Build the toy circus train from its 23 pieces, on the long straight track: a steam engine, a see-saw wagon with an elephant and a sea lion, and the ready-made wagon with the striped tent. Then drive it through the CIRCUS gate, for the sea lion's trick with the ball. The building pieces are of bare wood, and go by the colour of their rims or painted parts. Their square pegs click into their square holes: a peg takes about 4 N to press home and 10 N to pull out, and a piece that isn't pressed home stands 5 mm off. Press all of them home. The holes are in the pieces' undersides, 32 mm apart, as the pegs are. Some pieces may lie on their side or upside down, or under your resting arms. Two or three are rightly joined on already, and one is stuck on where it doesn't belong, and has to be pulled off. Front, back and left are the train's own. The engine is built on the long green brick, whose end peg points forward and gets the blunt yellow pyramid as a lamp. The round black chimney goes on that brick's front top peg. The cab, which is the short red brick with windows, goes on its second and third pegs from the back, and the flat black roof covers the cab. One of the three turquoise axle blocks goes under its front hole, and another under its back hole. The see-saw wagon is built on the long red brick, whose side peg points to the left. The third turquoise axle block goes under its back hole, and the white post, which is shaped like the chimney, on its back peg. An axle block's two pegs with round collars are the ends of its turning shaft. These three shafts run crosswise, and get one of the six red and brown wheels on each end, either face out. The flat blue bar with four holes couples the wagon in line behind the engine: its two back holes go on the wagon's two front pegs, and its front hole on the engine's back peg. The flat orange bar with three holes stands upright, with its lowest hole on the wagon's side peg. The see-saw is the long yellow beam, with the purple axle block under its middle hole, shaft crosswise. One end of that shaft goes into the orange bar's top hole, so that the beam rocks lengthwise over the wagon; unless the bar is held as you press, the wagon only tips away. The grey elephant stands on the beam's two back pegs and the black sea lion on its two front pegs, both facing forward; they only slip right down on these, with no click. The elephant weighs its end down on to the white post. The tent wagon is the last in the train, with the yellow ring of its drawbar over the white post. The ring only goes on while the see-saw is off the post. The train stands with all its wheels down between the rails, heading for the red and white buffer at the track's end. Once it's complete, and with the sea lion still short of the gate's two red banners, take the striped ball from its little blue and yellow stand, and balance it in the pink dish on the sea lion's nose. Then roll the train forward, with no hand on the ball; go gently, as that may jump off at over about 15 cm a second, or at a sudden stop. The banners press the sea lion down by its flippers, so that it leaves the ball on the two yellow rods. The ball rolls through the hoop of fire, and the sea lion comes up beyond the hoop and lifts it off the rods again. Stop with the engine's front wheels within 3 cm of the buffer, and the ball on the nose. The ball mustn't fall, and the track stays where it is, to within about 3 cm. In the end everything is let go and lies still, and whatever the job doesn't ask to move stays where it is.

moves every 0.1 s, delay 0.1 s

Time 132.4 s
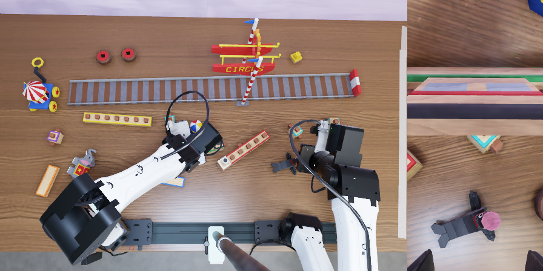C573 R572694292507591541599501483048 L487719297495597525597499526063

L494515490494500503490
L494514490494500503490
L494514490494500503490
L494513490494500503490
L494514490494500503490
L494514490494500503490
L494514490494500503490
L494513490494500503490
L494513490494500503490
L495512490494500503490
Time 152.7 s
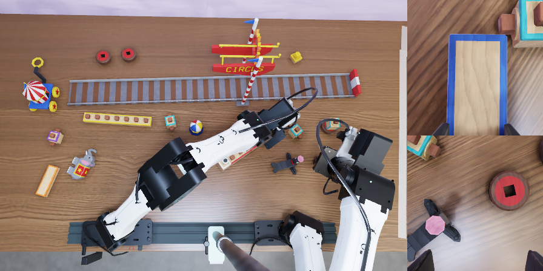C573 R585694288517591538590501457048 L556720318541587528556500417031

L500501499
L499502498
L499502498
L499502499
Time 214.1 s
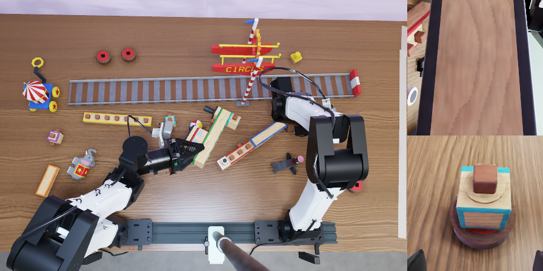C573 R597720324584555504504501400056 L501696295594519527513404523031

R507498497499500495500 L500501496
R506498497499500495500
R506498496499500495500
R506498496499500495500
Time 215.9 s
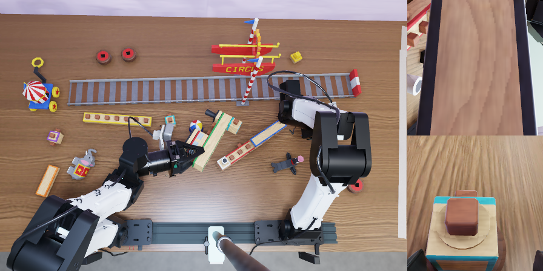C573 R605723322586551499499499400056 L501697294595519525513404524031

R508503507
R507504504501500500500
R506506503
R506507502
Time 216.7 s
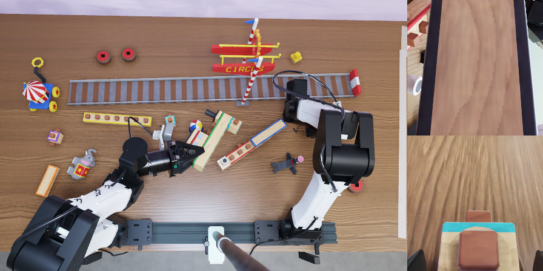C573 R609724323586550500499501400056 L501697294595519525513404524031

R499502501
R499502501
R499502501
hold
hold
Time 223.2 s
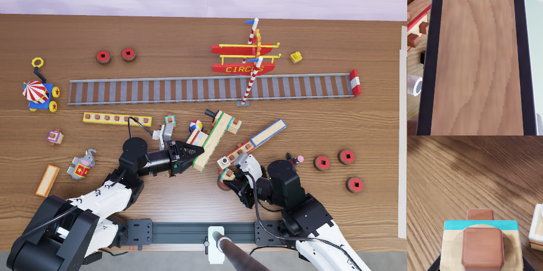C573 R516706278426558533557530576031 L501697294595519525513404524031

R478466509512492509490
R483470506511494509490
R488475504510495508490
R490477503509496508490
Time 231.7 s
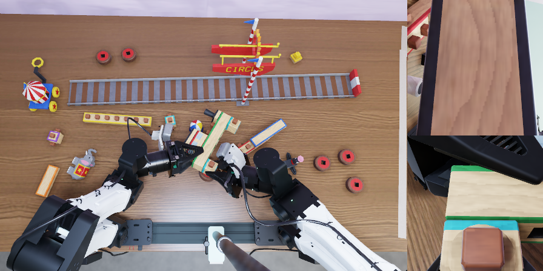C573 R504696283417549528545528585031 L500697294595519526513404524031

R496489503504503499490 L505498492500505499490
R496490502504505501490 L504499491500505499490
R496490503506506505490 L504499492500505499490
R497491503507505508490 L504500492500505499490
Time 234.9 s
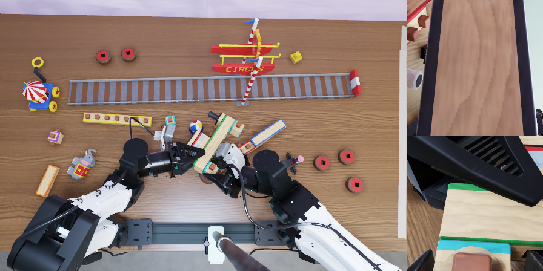C573 R503695283417547531546527585047 L501697293596519523513404523031

R503505498 L496500508500496500490
R503505498 L497500507500496500490
R503505498 L497500506500497500490
R502505498 L497500506500497500490
R502505498 L498500506
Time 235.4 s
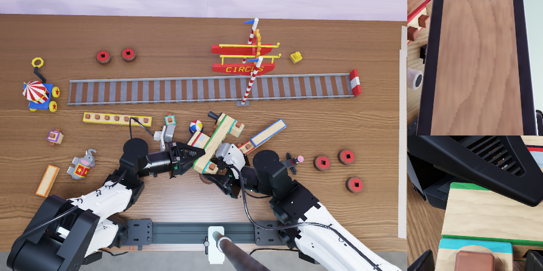C573 R503695283417547530546526585047 L501697293596519523513404524031

R503506498497500498500 L499500505
R503507498497500498500 L499500504
R502506499498501498500 L499500503
R501505499 L500500503
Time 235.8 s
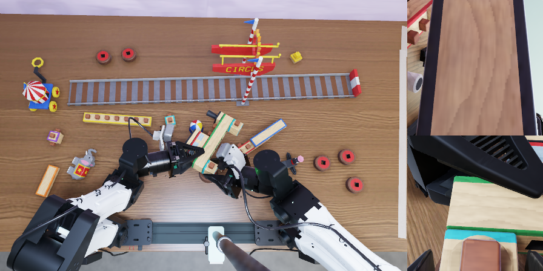C573 R503695283417547530546526585047 L501697293595519524513404525031

R501504499
R501504500
R501503500
R501503500
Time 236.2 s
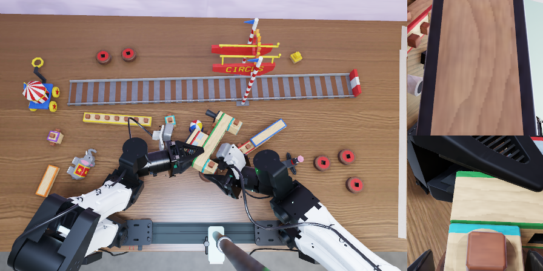C573 R504695283418548530546526585047 L500697294595519525513404525031

R501502500
R500502499
R500502499
hold
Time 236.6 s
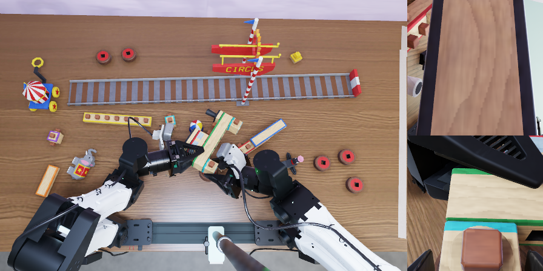C573 R504696283418548531547526584047 L501697294595519525512404524031

hold
hold
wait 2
R507495497 L500500500503502501490
R515490494 L500500500505504502490
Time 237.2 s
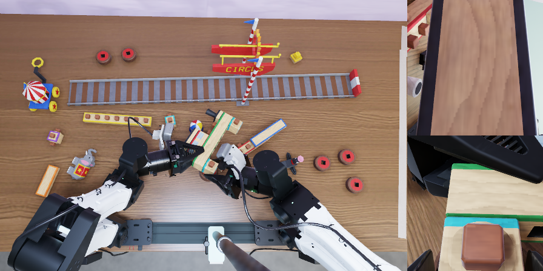C573 R504696283418549531547526584047 L501697294595519525512404524031

R526484489499500500500 L500500500509507504490
R533481486 L499502499511509505490
R526485486497498498500 L499505497509509505490
R528489486494499495511 L499506495509510504490
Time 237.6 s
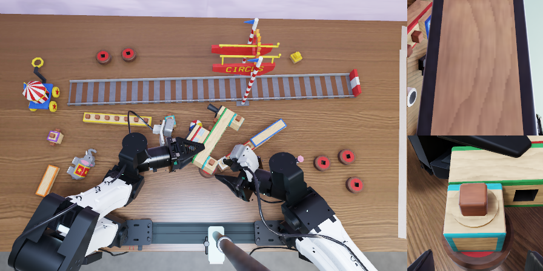C573 R512691282419547536551525582047 L501695296595518524515402514031

R533496486489502493511 L499508494510512504490
R535498487489504493506 L499506494510512504490
R533506491489505493512 L499505494511512503490
R530516494487504492512 L499504493511513502490
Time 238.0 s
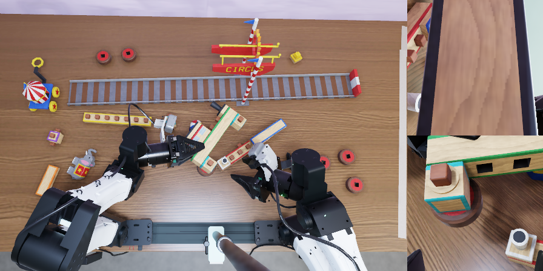C573 R523689282425554539559528575060 L501695297597519518519402502031

R526519497488504493506 L499506492509512502490
R529515501488505493511 L499505492508511502490
R532508503490506493511 L499504491507510501490
R527501503493504494506 L498504492505509501490
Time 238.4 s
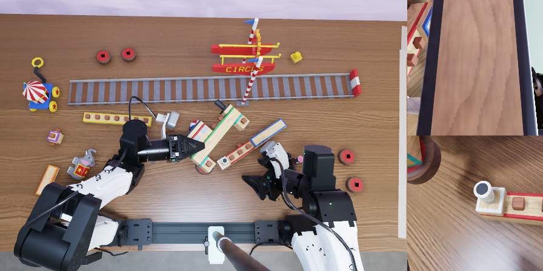C573 R534697283435566538570533564076 L501695298597519512520403490031

R529499502492505494500 L498505492503508500490
R534498501490506492500 L498505492502507500490
R529497501492506493500 L499505492501506500490
R531497500490507492500 L499504492500505500490
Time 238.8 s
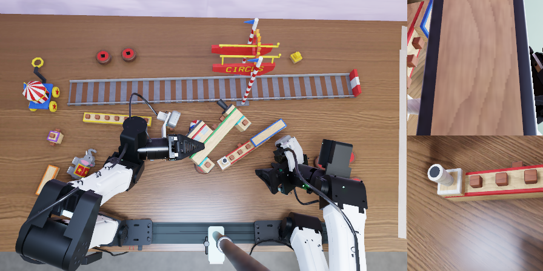C573 R545697286444574538579533552079 L501696297598518509520403483031

R534498498489508491500 L499503493499504500490
R529495499491507493500 L499503493498504500490
R532495500490508492500 L499503493498504500490
R534498498487509492500 L499503494498503500490
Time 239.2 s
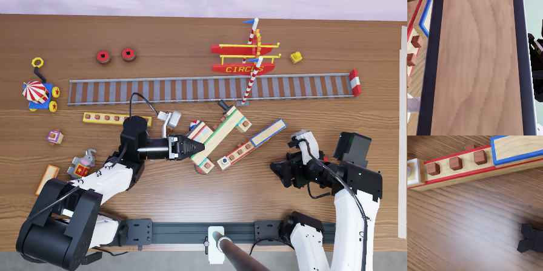C573 R555697288454581536586531541079 L501696297598518507519404481031

R528497497489508494500 L499503496
R532498499489509493500 L499502497
R535499499487510492500 L499501498
R530499499489509493500 L500501499
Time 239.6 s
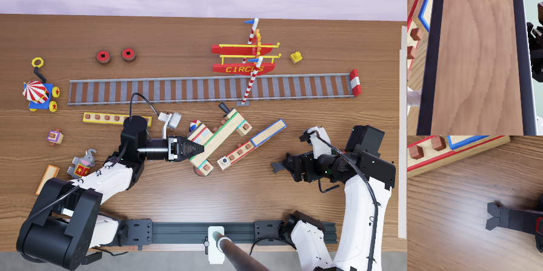C573 R565698289464588531592528528079 L501696296598518505519403482031

R533501499489510493500
R536503499488512492500
R531502499489511494500
R533507500488511493500
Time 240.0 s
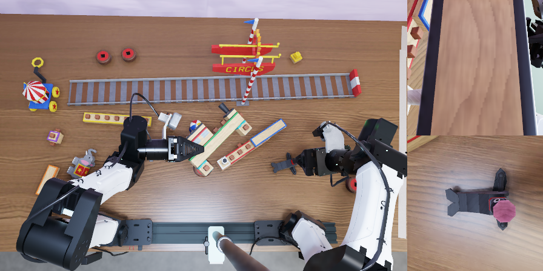C573 R575699290474593525596522516079 L501696296598518505519403482031

R536511501488512492500
R532510501490511493500
R534514502490512492500
R536517503490513491500
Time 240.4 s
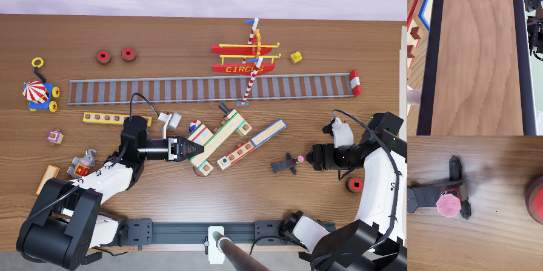C573 R584703291483597516599517503079 L500696296598518505519403482031

R532515503491512493500
R530519503491512493500
R526518503493510493500
R523518502493510493500
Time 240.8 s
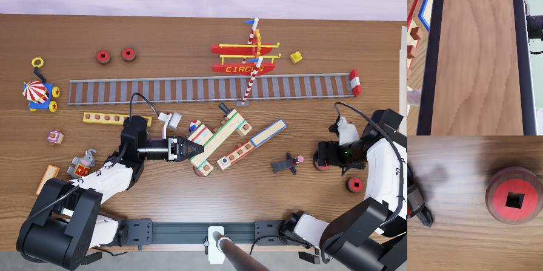C573 R593710292491599508599509492079 L501696296598518505519403482031

R516512501495507495500
R510512499496506496500
R505513497496505498500
R502516495495505499500
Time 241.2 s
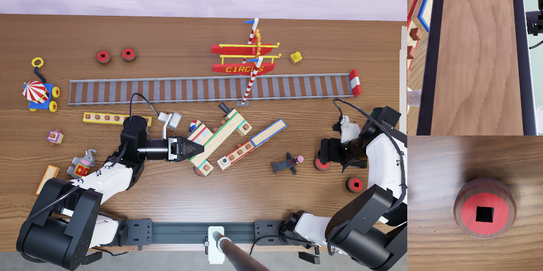C573 R597714294498600506599503485079 L501696296598518505518403482031

R500516494494504500500
R499513495494504500500
R499512496495503500500
R499512495496502500500
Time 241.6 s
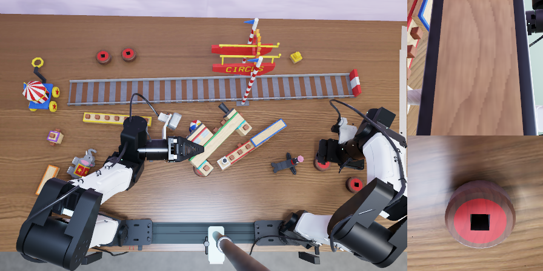C573 R598718293500600503598501481079 L500696296598518505519403482031

R499512494496502501500
R498510494496501501500
R498507495496501501500
R498505494497500501500
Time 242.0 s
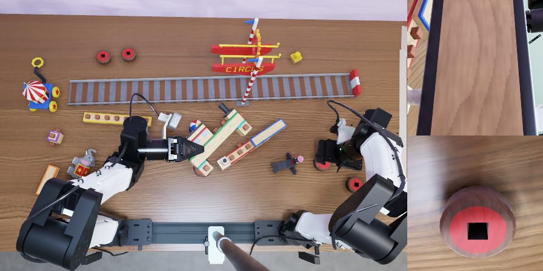C573 R598720293501600502598500479079 L500696296598518505519403482031

R497504494497500502500
R497504493496500502500
R497503494496500502500
R497502494497500502500
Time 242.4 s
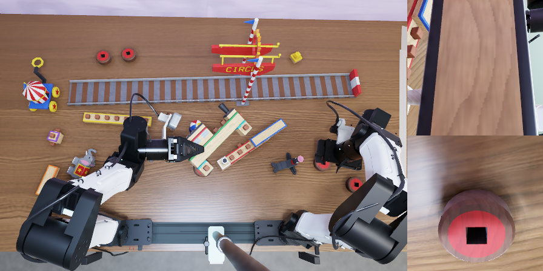C573 R598721294501600503598499479079 L500696296598518505519403482031

R498501495497500502500
R498500496
R499500498
hold
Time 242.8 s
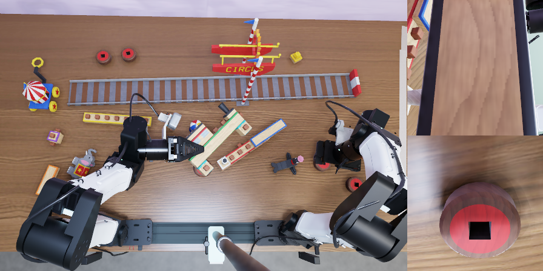C573 R598722292500600500598500479079 L500696296598518505519403482031

hold
R501499501
R501498502
R501499502
R501498502
R502499502
R501499502
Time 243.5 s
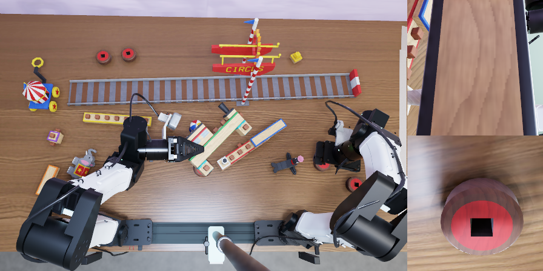C573 R597722292499600499598501479079 L500696296598518505519403482031

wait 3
R501505500
R501510500
R501516500
R500519500
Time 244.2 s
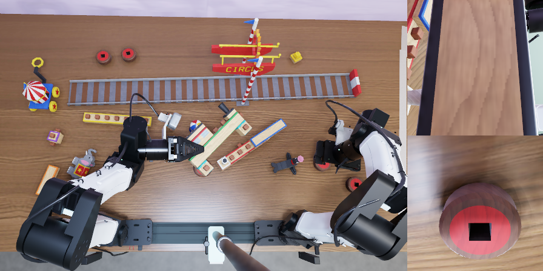C573 R598722293499600500598501479079 L500696296598518505519403482031

R499518498
R499516498
R499514499
R499514498
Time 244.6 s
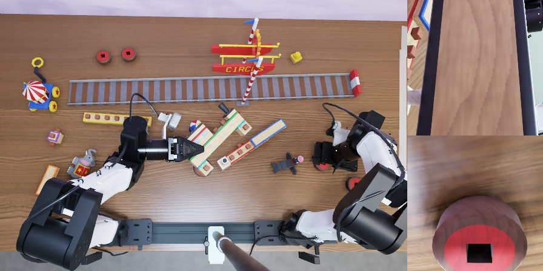C573 R598727293499600499598501479079 L500696296598518505519403482031

R499512498
R499512498
R498512498
R498510497
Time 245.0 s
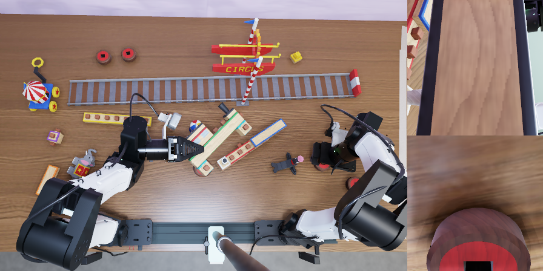C573 R598729293500600500598500479079 L500696296598518505519403482031

R498508496
R498505497
R498505496
R497505496
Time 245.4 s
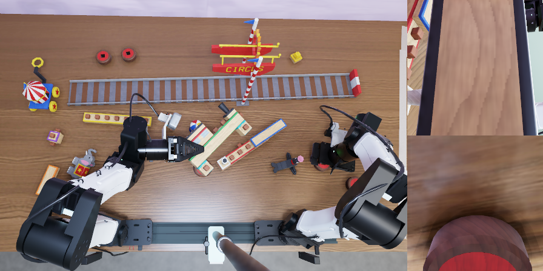C573 R598730293500600500598500479079 L500696296598518505519403482031

R497505496
R497504496
R499502498
hold
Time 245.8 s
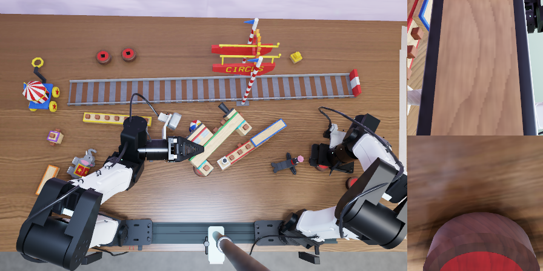C573 R598731292499600500598500479079 L500696296598518505519403482031

hold
R500500500501499500460
R500500499500499500460
R500500499500499500460
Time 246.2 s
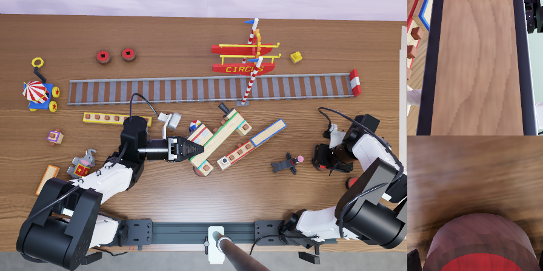C573 R598731292500600500598500480056 L500696296598518505519403482031

R500500500500500500460
R500500500500500500460
R500500500500500500460
hold
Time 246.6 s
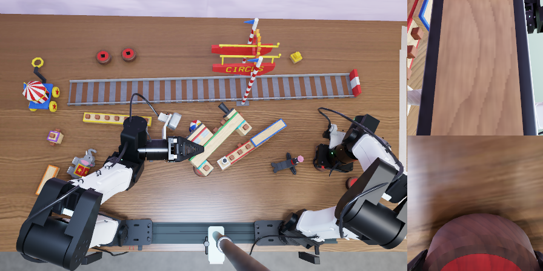C573 R598732292500600500598500480051 L500696296598518505519403482031

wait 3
R500490500
R500481500
R498465499501497500490
R499450502503495500490
R489439502504492499490
R477435498503489501490
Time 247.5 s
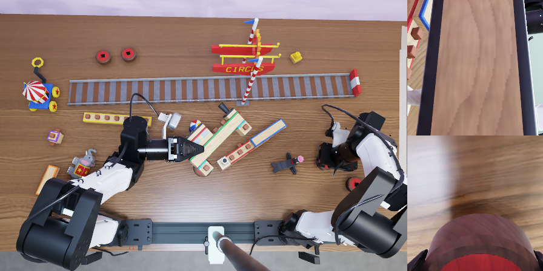C573 R598723292500600501598500483051 L500696296598518505519403482031

R463437492502487503490
R455438489501485504490
R450441487501484504490
R448443487501484504490
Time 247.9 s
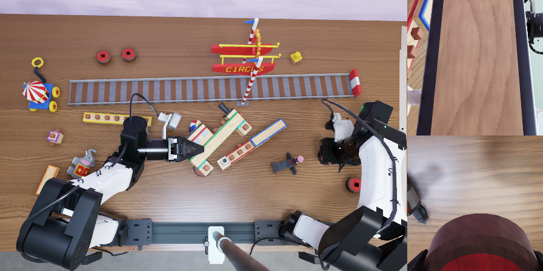C573 R589704293501600506600499497051 L500696296598518505519403482031

R444447486502484504490
R443450485502485504490
R441455484502486504490
R440457484502487504490
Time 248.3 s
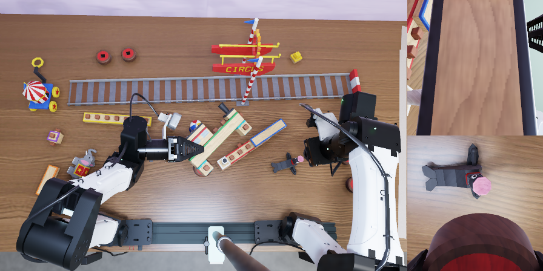C573 R572688291498600510598500519051 L500696296598518505519403482031

R446464485502490504490
R453469486502493504490
R459473487502495504490
R473480491502499503490
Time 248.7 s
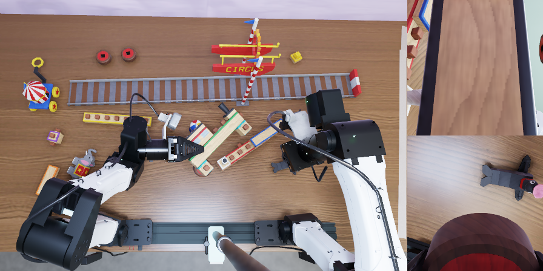C573 R554679288494599511593502536051 L500696296598518505519403482031

R472481493503499503490
R469481493503498502490
R460478493504494502490
R472483496504497502490
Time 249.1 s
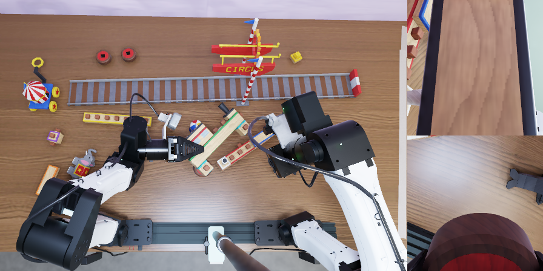C573 R544674284491599511590503544051 L500696296598518505519403482031

R473486497503499502490
R470487497504498501490
R459485496505494502490
R471487498504497502490
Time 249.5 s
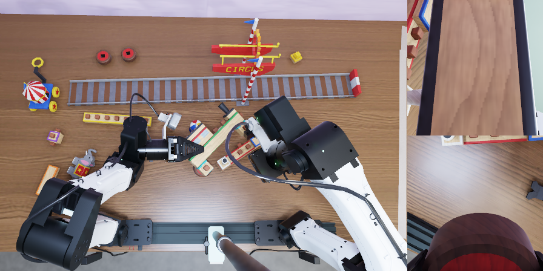C573 R533671282489599511585503552051 L500696296598518505519403482031

R472491500505499502490
R468493501505498503490
R457494498506495503490
R453499499506495504490
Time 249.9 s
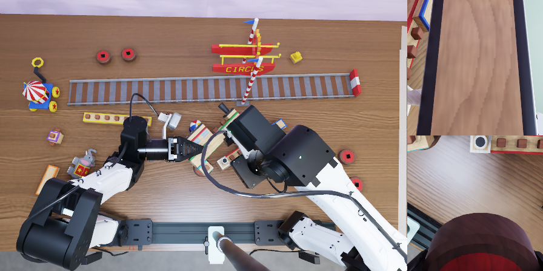C573 R524670280489599511580502559051 L500696296598518505519403482031

R453504501507496505490
R456506502507496505490
R462513504507497505490
R470518505506497504490
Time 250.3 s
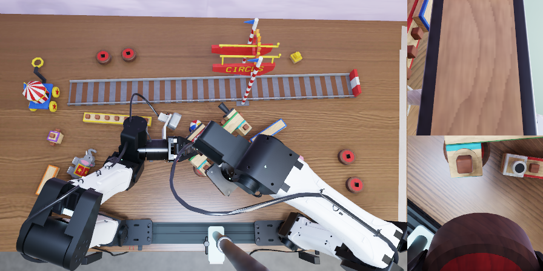C573 R510673277487598512574502567051 L500696296598518505519403482031

R477520505505498504490
R482510506505499504490
R488507507505499505490
R492507507505499504490
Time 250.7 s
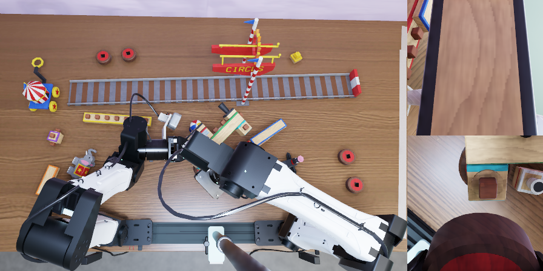C573 R505680277486598513572501570051 L500696296598518505519403482031

R497509506504499503490
R498505506505499504490
R497501506505498505490
R497496506505499505490
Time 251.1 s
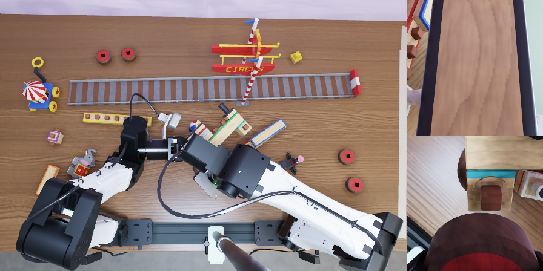C573 R505686277487598513570500571051 L500696296598518505519403482031

R497495507505500505490
R498497506504500505490
R499500506504500504490
R499498505504500504490
